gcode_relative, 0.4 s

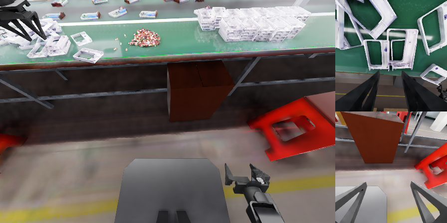R 243 -284 -255, 86 -9 -51, -2 -99 15, 99. L 659 519 61, 0 0 -100, 18 -98 0, 49. Base. Camera 219 25 265, 50 0 -87, 0 -100 0

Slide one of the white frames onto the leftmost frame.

T2 G91 G1 X0.0 Y0.0 Z0.0 A0.0 B0.0 C0.0 S50.0
M100 (base) 17.3 -9.4 -0.3
